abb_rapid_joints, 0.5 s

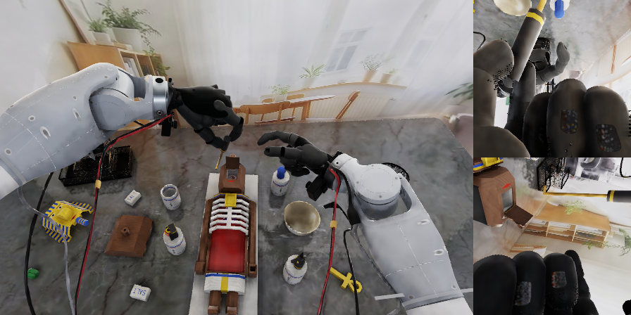R joints -75 -69 79 -85 0 3 33, 528 -83 232, -1 99 15, -86 -8 50, 61, tips -36 -111 220, -19 -185 209, -6 -114 116, 1 -118 100, 4 -112 83. L joints 19 -56 -15 -69 19 -44 -9, 510 -1 291, -46 -40 -79, 61 -79 4, 12, tips -6 158 190, 0 165 181, -14 134 98, -5 130 90, 3 129 80. Camera 98 -12 714, 66 -1 -75, -1 -100 0
T_ROB_R: MoveAbsJ [-75.1,-68.6,79.0,-84.6,0.5,3.2,32.7], vmax, fine, tool0;
T_ROB_R: g_MoveTo 61.3;
T_ROB_R: Set_thumb [-36.3,-111.2,220.4];
T_ROB_R: Set_index [-19.1,-184.6,209.3];
T_ROB_R: Set_middle [-5.7,-114.2,116.1];
T_ROB_R: Set_ring [1.1,-117.6,99.7];
T_ROB_R: Set_little [3.9,-112.4,82.8];
T_ROB_L: MoveAbsJ [18.8,-56.0,-14.9,-69.3,19.0,-44.4,-9.0], vmax, fine, tool0;
T_ROB_L: g_MoveTo 12.2;
T_ROB_L: Set_thumb [-6.5,157.7,190.4];
T_ROB_L: Set_index [-0.2,165.4,181.2];
T_ROB_L: Set_middle [-13.6,134.3,98.0];
T_ROB_L: Set_ring [-4.9,129.9,90.4];
T_ROB_L: Set_little [3.2,128.5,80.4];

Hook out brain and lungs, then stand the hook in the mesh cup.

T_ROB_R: MoveAbsJ [-75.3,-64.0,76.2,-87.0,-7.5,-13.6,32.1], vmax, fine, tool0;
T_ROB_R: g_MoveTo 63.7;
T_ROB_R: Set_thumb [-36.1,-111.3,220.4];
T_ROB_R: Set_index [-18.9,-184.4,209.3];
T_ROB_R: Set_middle [-5.8,-114.2,115.9];
T_ROB_L: MoveAbsJ [21.6,-46.9,-15.5,-89.3,41.7,-42.2,2.2], vmax, fine, tool0;
T_ROB_L: g_MoveTo 0.0;
T_ROB_L: Set_thumb [-6.8,157.9,190.4];
T_ROB_L: Set_index [-0.3,165.6,181.3];
T_ROB_L: Set_middle [-13.5,134.3,98.2];
T_ROB_L: Set_little [3.1,128.6,80.3];
